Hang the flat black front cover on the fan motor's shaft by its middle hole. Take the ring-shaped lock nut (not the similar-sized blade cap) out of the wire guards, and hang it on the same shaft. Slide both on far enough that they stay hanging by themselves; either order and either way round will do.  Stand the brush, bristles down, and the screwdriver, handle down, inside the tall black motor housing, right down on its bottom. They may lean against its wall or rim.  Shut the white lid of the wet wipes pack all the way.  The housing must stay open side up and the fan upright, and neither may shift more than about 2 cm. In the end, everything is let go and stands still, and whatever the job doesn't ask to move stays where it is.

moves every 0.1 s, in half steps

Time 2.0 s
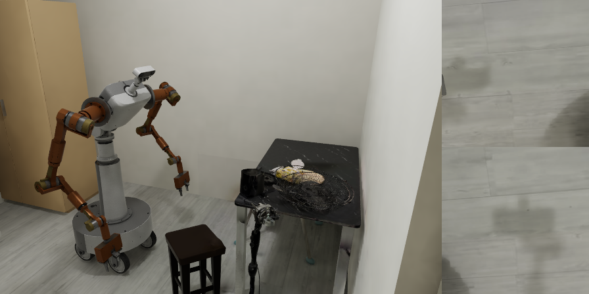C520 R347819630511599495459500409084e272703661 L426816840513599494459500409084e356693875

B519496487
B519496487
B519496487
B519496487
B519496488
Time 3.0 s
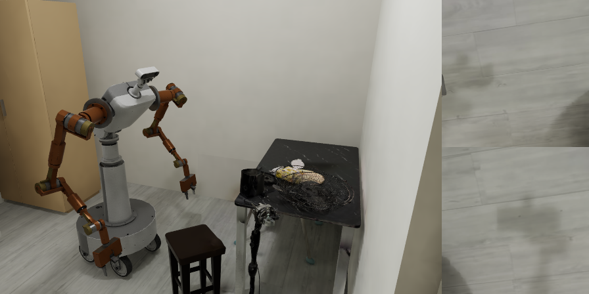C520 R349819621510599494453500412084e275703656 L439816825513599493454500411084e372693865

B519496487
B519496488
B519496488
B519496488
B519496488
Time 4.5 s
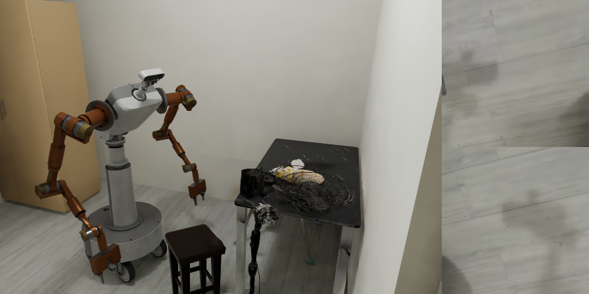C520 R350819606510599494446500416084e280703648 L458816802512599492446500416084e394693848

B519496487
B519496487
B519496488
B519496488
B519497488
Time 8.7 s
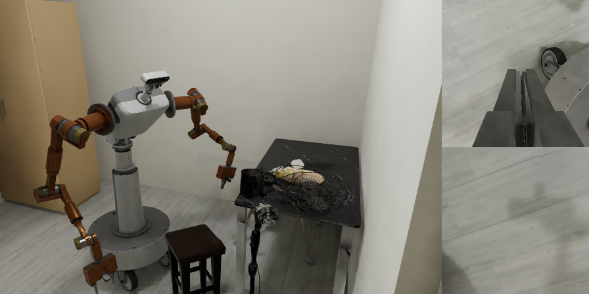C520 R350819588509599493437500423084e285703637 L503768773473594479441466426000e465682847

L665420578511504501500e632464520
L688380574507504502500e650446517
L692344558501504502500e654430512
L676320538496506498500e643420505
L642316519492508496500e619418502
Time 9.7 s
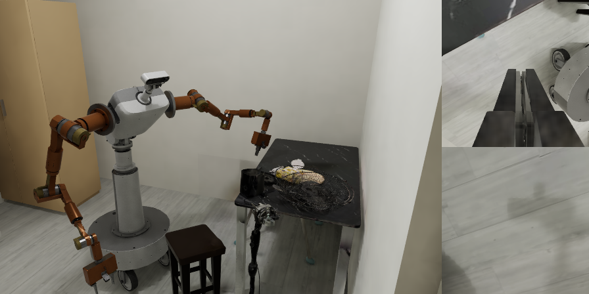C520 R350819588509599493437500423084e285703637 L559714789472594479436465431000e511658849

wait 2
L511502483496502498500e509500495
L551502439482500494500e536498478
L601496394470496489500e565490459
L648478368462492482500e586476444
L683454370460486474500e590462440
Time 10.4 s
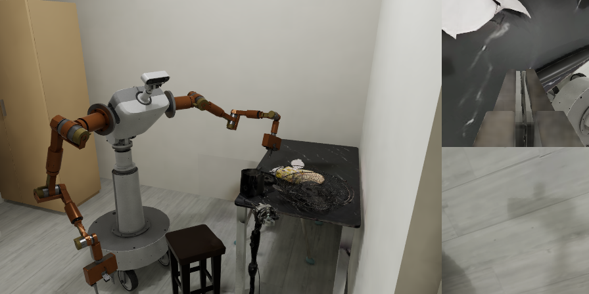C520 R350819588509599493437500423084e285703637 L583713766482588457435456438000e523655841

L703430397463478468500e583450446
L699416435467474467500e566446457
L667418472476474471500e546450471
L607442493485482482500e526468484
L543476501495494494500e510486494
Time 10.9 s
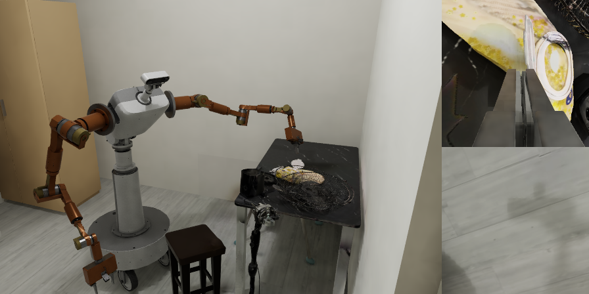C520 R350819588509599493437500423084e284703637 L622696754511577437436457436000e537645832

L508494501
hold
hold
hold
L507530489500498500500e501518489
L522586463500496500500e509552458
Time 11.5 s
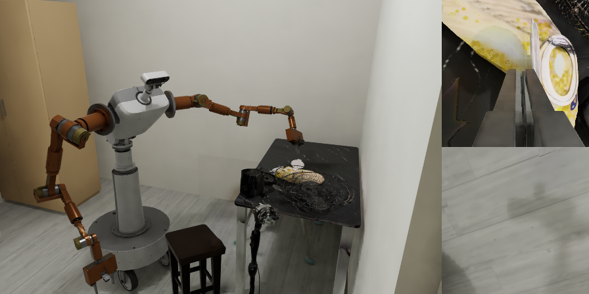C520 R350819588509599493437500423084e285703637 L624701752512577438437457435000e538646830

L520598452e512558446
L510546468e507532471
L504506489
hold
hold
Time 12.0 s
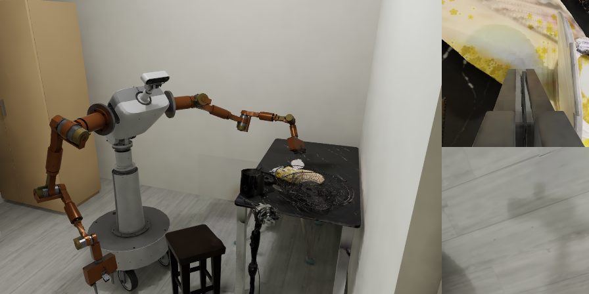C520 R350819588509599493437500423084e284703637 L626711747511577437438457435000e539653824

hold
L492486494
L486472486
L482470481
L479474478
L480484480
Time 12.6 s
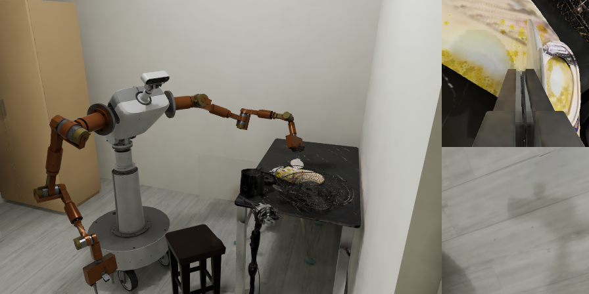C520 R350819588509599493437500423084e284703637 L622705742512577438438457435000e539650827

L482490481
L482492481
L482496481
L480500480
L479500481
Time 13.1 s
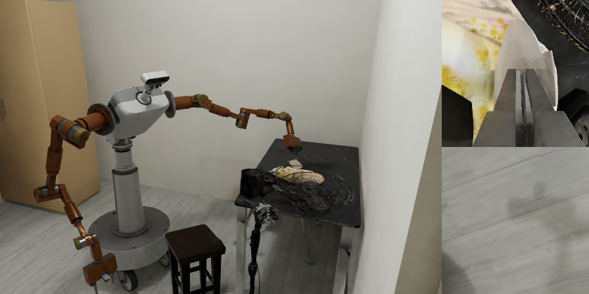C520 R350819588509599493437500423084e284703637 L617703737512577437438457435000e538649828

L480504483
L482508481
L482510481
L488506489
L491508492
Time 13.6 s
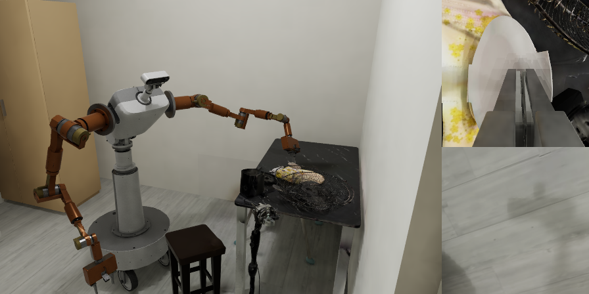C520 R350819588509599493437500423084e284703637 L613705734512577437438457435000e537650829

L490512488
L488514486
L488512489
L492508494
L493510495
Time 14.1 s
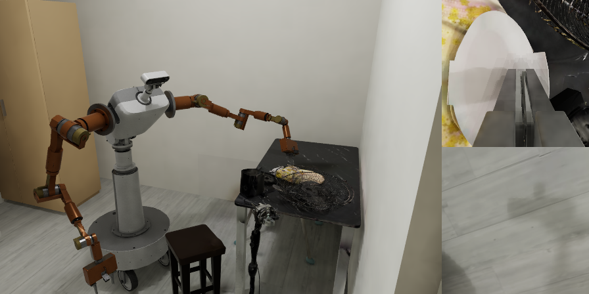C520 R350819588509599493437500423084e284703637 L611708731512577438438457435000e536651829

L495510494
L495512494
L496510495
L496508495
L496508495
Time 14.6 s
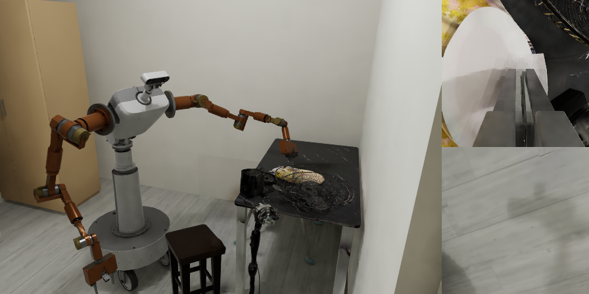C520 R350819588509599493437500423084e284703637 L610710730512577438438457435000e536652829

L495508497
L495506497
L497504497
L499504498
L500506500
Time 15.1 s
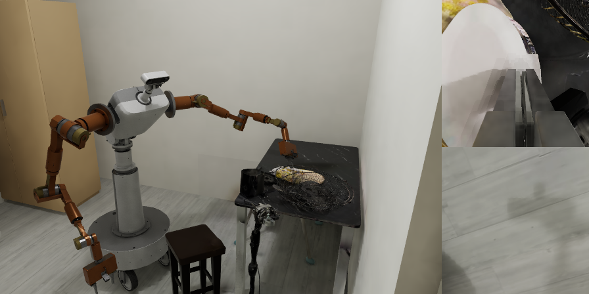C520 R350819588509599493437500423084e284703637 L609712729512577438438457435000e536653829

L500506500
L500504500
L500504500
L500504500
L500504500
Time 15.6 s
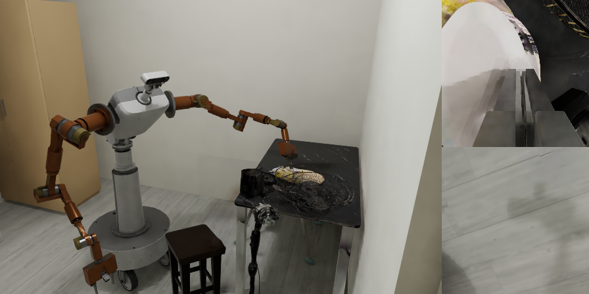C520 R350819588509599493437500423084e284703637 L609713729512577437438457435000e536654828

L500504500
L500504500
L500504500
L500506500
L500506500
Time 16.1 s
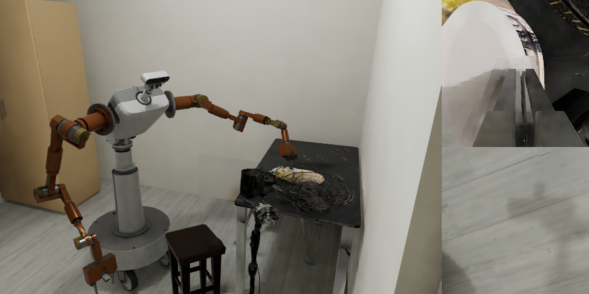C520 R350819588509599493437500423084e284703637 L609714729512577437438457435000e536654828

L500504500
hold
hold
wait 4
L499478498500500500520
L497454497500500500520
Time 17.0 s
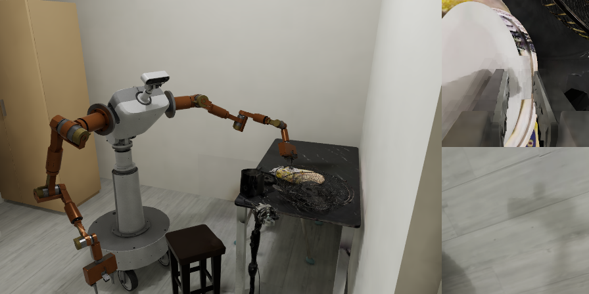C520 R350819588509599493437500423084e285703637 L609712729512577437438457435016e536653828

L491426492510494502508
L486408486518488509500
L481400477521488509500
L477402470519488507500
L488440479508494504500
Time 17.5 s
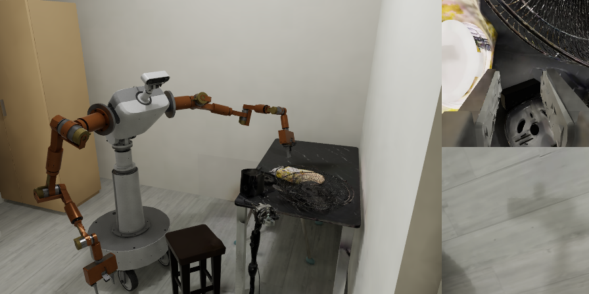C520 R350819588509599493437500423084e285703637 L604690724511586451448463423021e543642825

L499478490
hold
hold
hold
L491512502504498505500e502502496
L465542506514494517500e507510481
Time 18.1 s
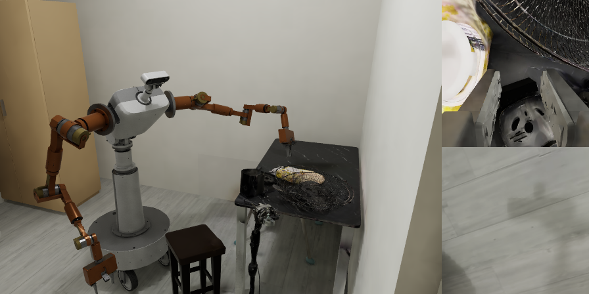C520 R350819588509599493437500423084e284703637 L602691724509588454450464421021e544642822

L437572509527490529500e516518463
L415584514541486536500e520522446
L410578521548484535500e525520437
L417562525551482530500e524516435
L431540530549484521500e522512437
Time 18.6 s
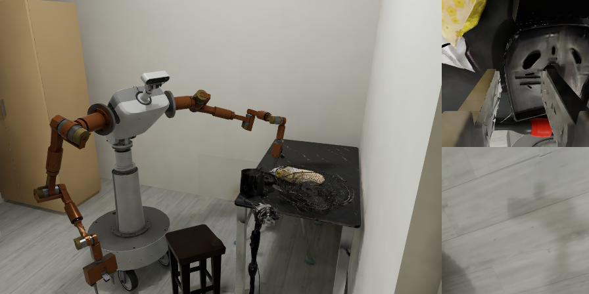C520 R350819588509599493437500423084e285703637 L580711731484598493472488405021e549647809

L451520526540488513500e517506449
L473508515526492507500e511502467
L491502505510498502500e506500485
hold
hold
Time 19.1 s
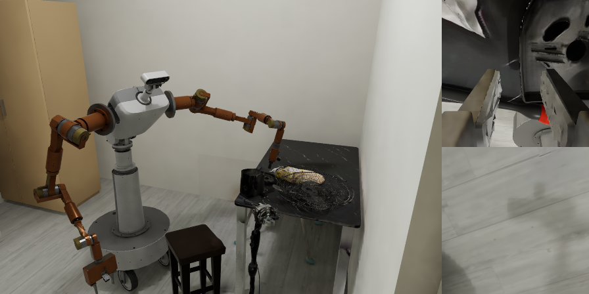C520 R350819588509599493437500423084e285703637 L575713733480598508476503403021e551648802

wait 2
L497524500500498500500e497506503
L493568504500494500500e491516508
L491578511500494500500e489516512
L492542509e494508508
L497510503
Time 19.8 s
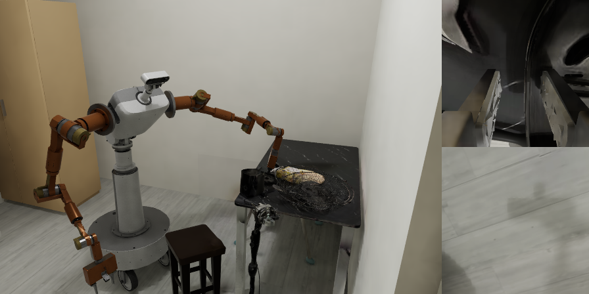C520 R350819588509599493437500423084e285703637 L573724735479598507479502402021e550650804

hold
hold
hold
L500500500500500500480
L500500500500500500480
hold
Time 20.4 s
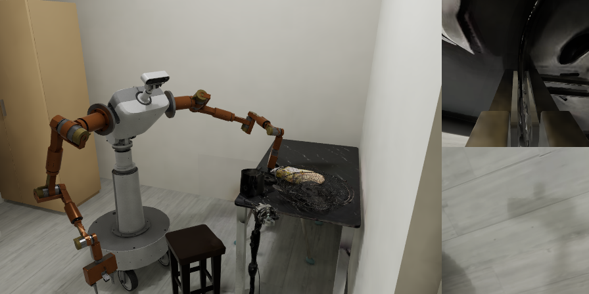C520 R350819588509599493437500423084e285703637 L573725735479598507480503402002e550650804

hold
hold
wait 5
L497476500
L492452499
L485424492506494495499
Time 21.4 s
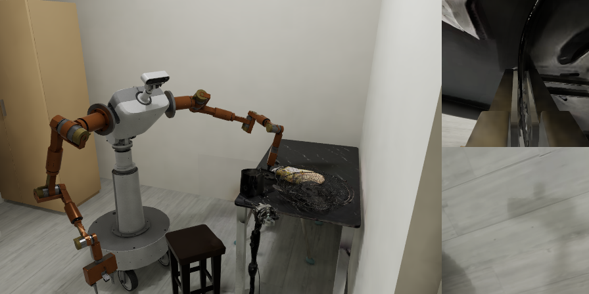C520 R350819588509599493437500423084e285703637 L572718735480598508481504402001e551649804

L477408485514490491499
L475402477514490488500
L472404473514490488500
L471406472514490491500
L470406470514490491500
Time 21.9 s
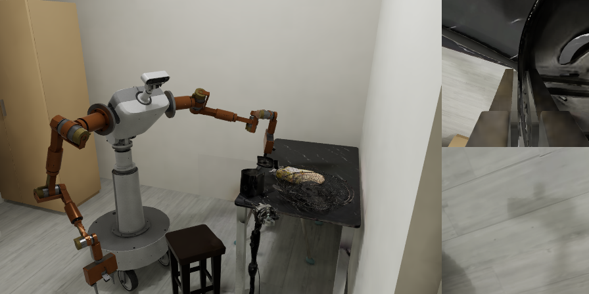C520 R350819588509599493437500423084e285703637 L565693730487597520492519402001e555646793

L467406467511490491500
L468406465511492491500
L469408466511494491500
L466408466509494492500
L466408466509494492499
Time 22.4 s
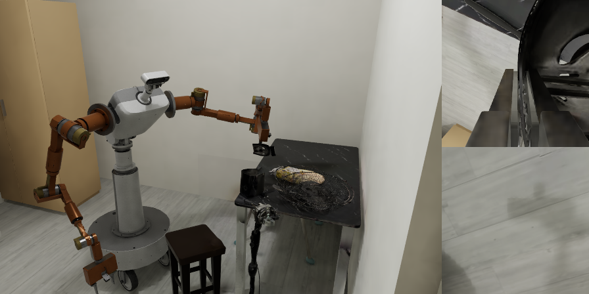C520 R350819588509599493437500423084e285703637 L556668722493595530502530405001e559641774

Re500500500 L481446477505496496500e508468457
L481446477505496496500
L487460488505496496499
L495484491
hold
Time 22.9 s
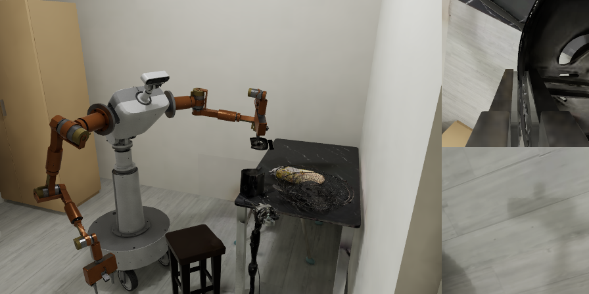C520 R350819588509599493437500423084e285703637 L552659717495594532505533406002e560636763

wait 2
L496506493502506499499e499502493
L488520468505522490499e496504464
L477538436510542481499e489508425
L461550407513562476499e481510393
L445556387515578472499e469512372
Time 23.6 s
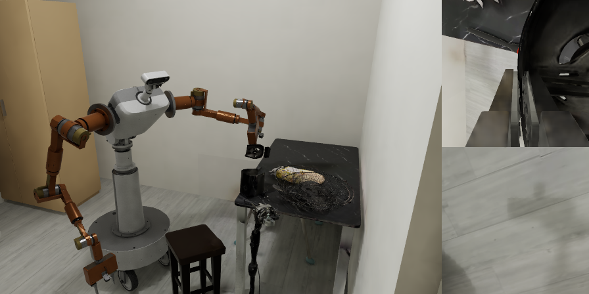C520 R350819588509599493437500422084e285703637 L547668703522590537477542412002e556637747

L427556376517588467499e454514361
L409550373516594466499e440514357
L393542379513596468499e431512365
L386534392511590473499e427510379
L390526413509578477499e429510400
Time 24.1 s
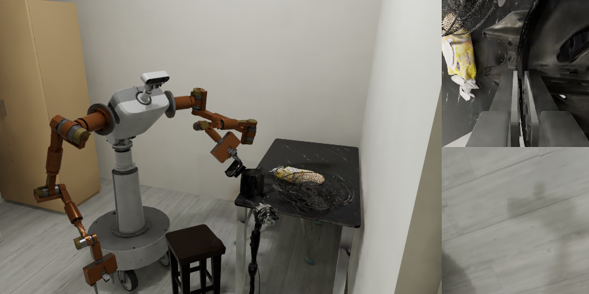C520 R350819588509599493437500423084e285703637 L521679672567574508435564459002e542640714

L410518437507560481499e440508425
L443510464504536489499e463504456
L476502487502512496499e486500483
L495500497
hold
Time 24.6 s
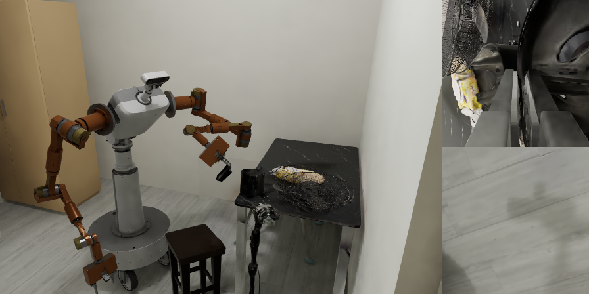C520 R350819588509599493437500423084e285703637 L511681666573569494432570476002e534641705

hold
hold
L500502497500502500499e501498502
L507506489502508496499e500498500
L512512477505514488499e498496494
L520518465507520481499e495492491
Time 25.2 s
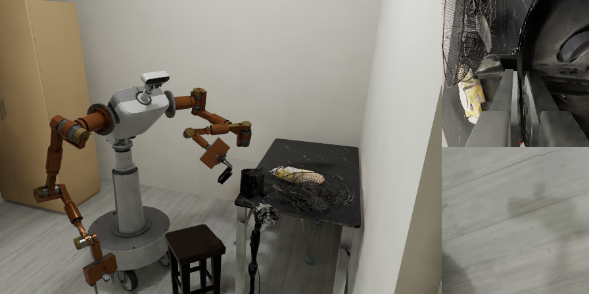C520 R350819588509599493437500423084e285703637 L513683662576564491435574483002e534640704

L525520455509526474499e494490490
L529520447513532468499e491490486
L532522439517538462499e491490486
L534522435521542456499e490488485
L533520433525546452500e490488485
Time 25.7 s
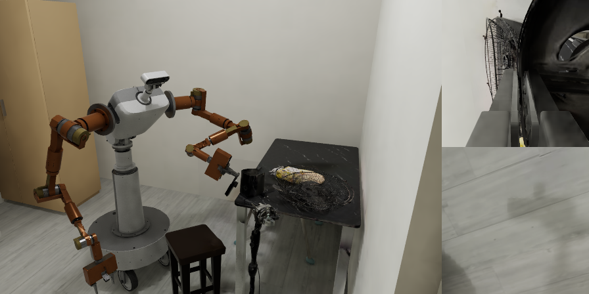C520 R350819588509599493437500423084e285703637 L521689647587539471464592515001e532638701

L528518431529548447500e491490486
L523520434532550442500e490492485
L515522437536552438500e491492486
L506524442538552437500e492492488
L498530452538550437500e494494490
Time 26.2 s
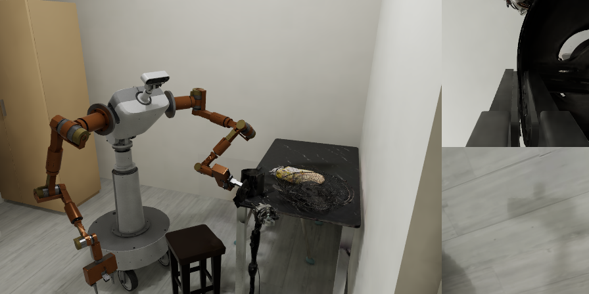C520 R350819588509599493437500423084e285703637 L525695631577507437532582547001e530635698

L493534461538546437500e494496490
L490538472536542441500e495496491
L487540482533540446500e498496494
L489540491530534451500e499496496
L490536498525528461500e499496496
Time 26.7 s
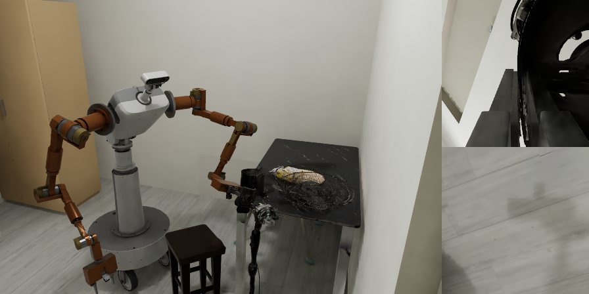C520 R350819588509599493437500423084e285703637 L522705625550497414581538546001e528635696

L493526501518520472500e500498497
L497514500509512482500e499500498
L500506500504504492499e499500498
hold
hold
